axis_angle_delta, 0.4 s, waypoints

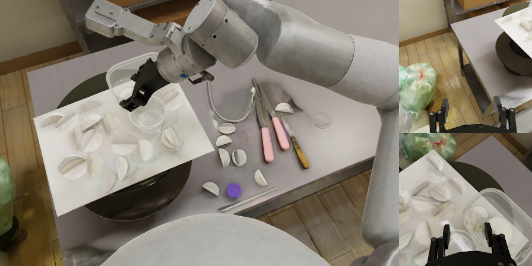R 466 -13 346, 42 50 -76, 79 -61 4, 54. L 258 434 372, 76 -30 -58, -36 -93 1, 71. Camera 94 3 833, 43 -18 -89, -38 -92 0

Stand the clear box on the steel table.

right position: 0.9 1.5 -1.3; rotation: -0.84 0.46 -0.27 12.6; gripper: 3.2
